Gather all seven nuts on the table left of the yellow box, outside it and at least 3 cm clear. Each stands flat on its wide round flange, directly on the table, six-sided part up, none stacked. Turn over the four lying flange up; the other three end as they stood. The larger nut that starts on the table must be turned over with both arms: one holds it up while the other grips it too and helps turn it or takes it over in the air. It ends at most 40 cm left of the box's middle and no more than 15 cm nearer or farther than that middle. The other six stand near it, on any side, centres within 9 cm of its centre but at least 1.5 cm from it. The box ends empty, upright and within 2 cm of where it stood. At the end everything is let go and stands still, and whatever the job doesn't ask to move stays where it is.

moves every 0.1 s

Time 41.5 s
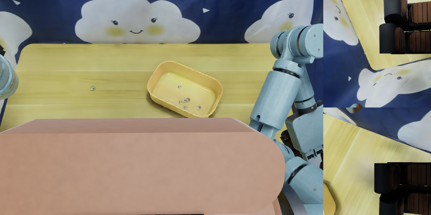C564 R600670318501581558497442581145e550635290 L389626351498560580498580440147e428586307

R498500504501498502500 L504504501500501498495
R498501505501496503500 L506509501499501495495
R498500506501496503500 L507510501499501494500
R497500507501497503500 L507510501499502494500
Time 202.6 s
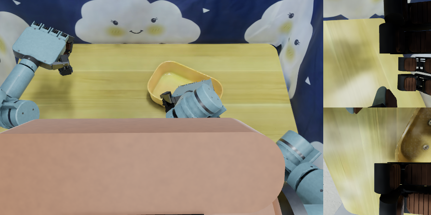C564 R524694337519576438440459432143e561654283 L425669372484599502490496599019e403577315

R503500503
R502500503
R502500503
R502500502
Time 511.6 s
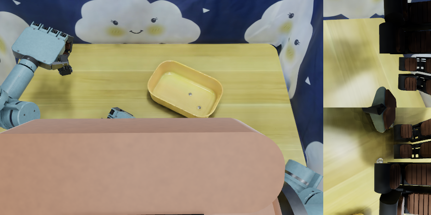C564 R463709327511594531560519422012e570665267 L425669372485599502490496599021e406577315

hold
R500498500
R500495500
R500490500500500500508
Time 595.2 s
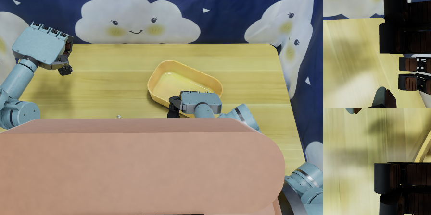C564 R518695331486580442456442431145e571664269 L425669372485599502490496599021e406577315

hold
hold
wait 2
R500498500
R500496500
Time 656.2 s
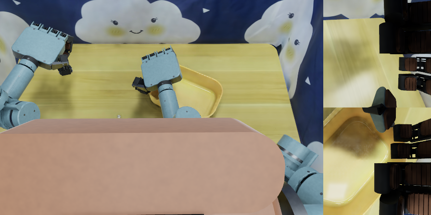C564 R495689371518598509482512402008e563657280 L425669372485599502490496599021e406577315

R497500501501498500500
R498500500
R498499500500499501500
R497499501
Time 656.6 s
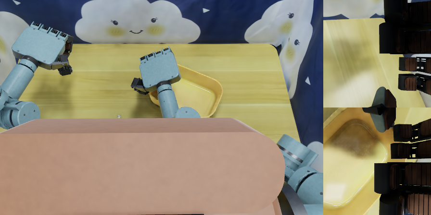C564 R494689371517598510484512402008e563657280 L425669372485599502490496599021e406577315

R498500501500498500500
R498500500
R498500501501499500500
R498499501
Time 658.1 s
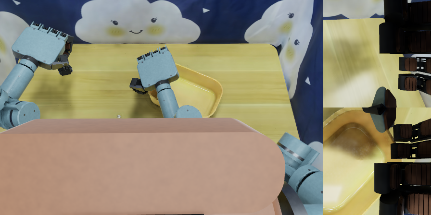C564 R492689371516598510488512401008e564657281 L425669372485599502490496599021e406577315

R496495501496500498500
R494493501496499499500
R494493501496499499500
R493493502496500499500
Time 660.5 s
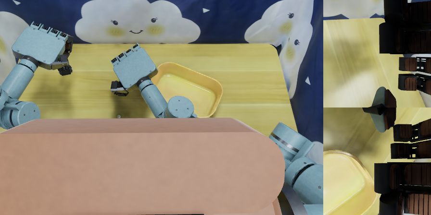C564 R472687369511598514513513402008e559652285 L425669372485599502490496599021e406577315

R495503492503491499500
R496503491503491499500
R497503491503491498500e509507495
R497502491502491498500e509506496
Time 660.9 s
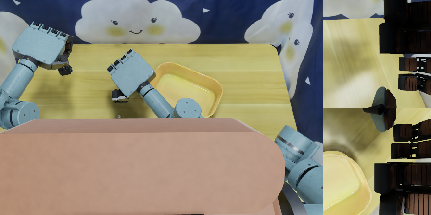C564 R470688364511597522529518406008e564655285 L425669372485599502490496599021e406577315

R497502491501492499500
R497503491502492499500
R498504492502492498500
R498506492502492497500
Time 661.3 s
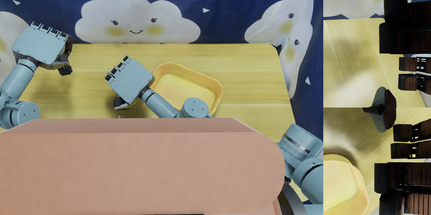C564 R469690360511596525541518410008e569656287 L425669372485599502490496599021e406577315

R498508492502491497500
R498510492501492498500
R499511494501494498500
R499510494501495498500
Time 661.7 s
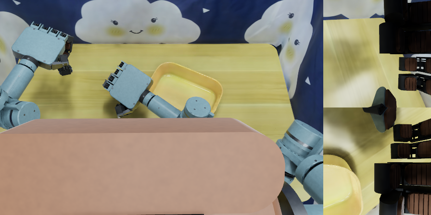C564 R468694357511595529551519416008e571656288 L425669372485599502490496599021e406577315

R499509495501496499500
R499509495500496499500
R499509495500497499500e499500499
R500508497501497499500
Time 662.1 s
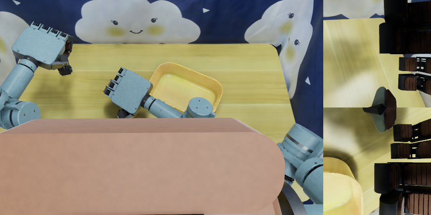C564 R468698355512594531556519419008e570657287 L425669372485599502490496599021e406577315

R499508497
R499506498500498499500
R499505497
R500505499
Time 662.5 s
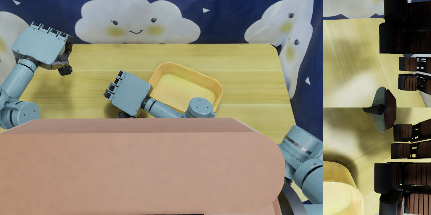C564 R468701355512595530558518421008e569657285 L425669372485599502490496599021e406577315

R500505499500499500500
R499505499
R500504500e493501493
R500503499
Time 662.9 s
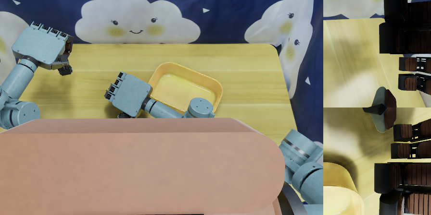C564 R468703355512594531559518421008e567657283 L425669372485599502490496599021e406577315

R499502499
R499502500
R500502500
R500502500
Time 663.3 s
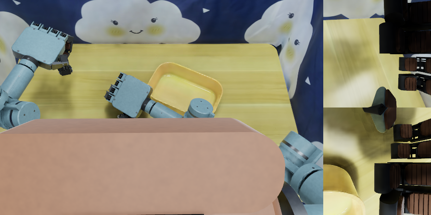C564 R468704355512594531559518421008e566657283 L425669372485599502490496599021e406577315

R500502500
R499501500
R499501500
R500502500
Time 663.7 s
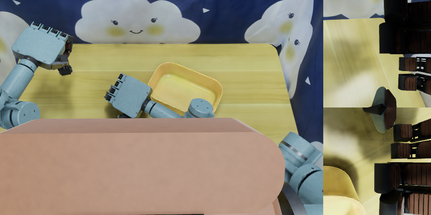C564 R468705355512594531559518421008e565656282 L425669372485599502490496599021e406577315

R500502500
R500501500
R500501500
R500502500
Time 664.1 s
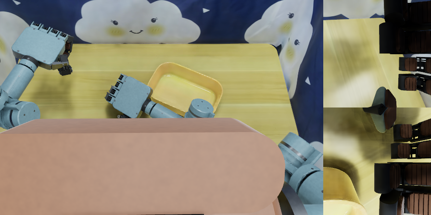C564 R468706355512594531559518421008e564656282 L425669372485599502490496599021e406577315

R500502500
R500501500
hold
hold
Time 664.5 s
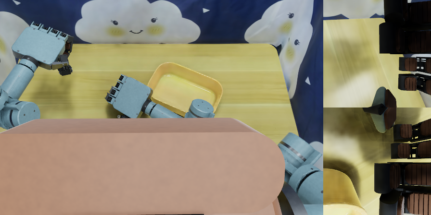C564 R468707355512594531559518421008e563656282 L425669372485599502490496599021e406577315

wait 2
R499500500
R500502500
R500502500
R500502500
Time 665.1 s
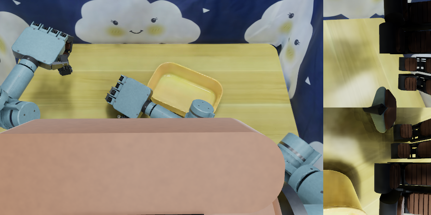C564 R468708354512594531559518421008e563656282 L425669372485599502490496599021e406577315

R500502500
hold
R500502500
R500502500
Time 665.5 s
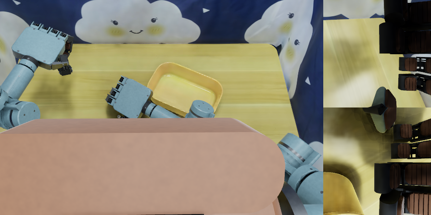C564 R468709354512595530559518421008e562655281 L425669372485599502490496599021e406577315

hold
R499501500
R499502500
hold
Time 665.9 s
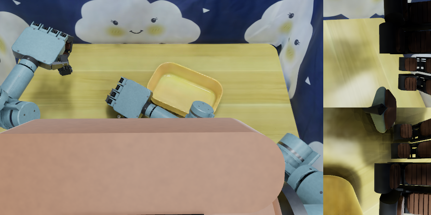C564 R468710354512595530559518421008e561655281 L425669372485599502490496599021e406577315

R500502500
R500502500
R500500500
hold
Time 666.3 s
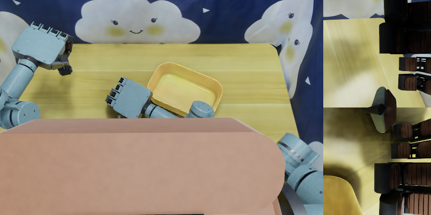C564 R468710354512595530558518421008e561655281 L425669372485599502490496599021e406577315

hold
hold
R500500500500500500509
R500498500500500500509
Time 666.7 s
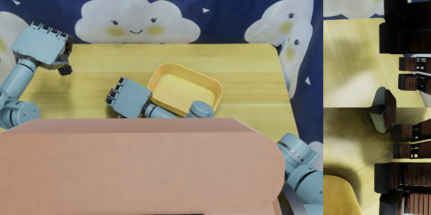C564 R467709354512595530559518421011e561655281 L425669372485599502490496599021e406577315

hold
hold
R500498500
R500495500
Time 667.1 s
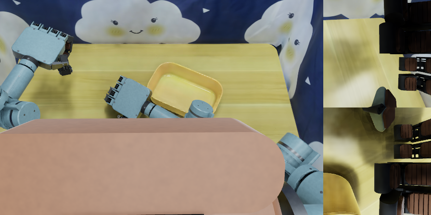C564 R467708354511595530559518421013e562655282 L425669372485599502490496599021e406577315

R500490500500500500508
R500486500500500500508
R501477501
R501468501
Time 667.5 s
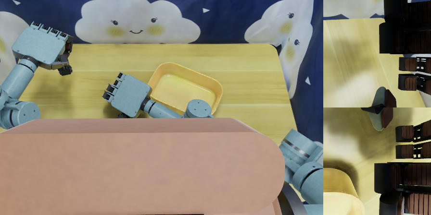C564 R467700353511596527558516420020e569656286 L425669372485599502490496599021e406577315

R501464502503499499500
R501465502504499498500
R500480502
R499496500
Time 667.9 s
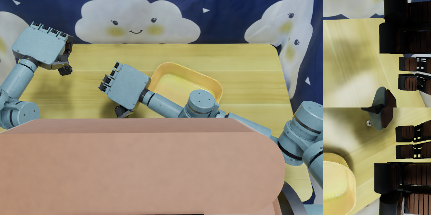C564 R467689354511595531559518421020e577650298 L425669372485599502490496599021e406577315

hold
hold
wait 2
R517488504500507500500
R534477508500515500500
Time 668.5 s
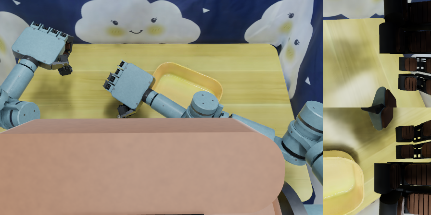C564 R473687355515595529552518416020e580651298 L425669372485599502490496599021e406577315

R539476508500518500500
R538475507500517501500e513515484
R537475507500517501500e507518479
R537477507498518501500
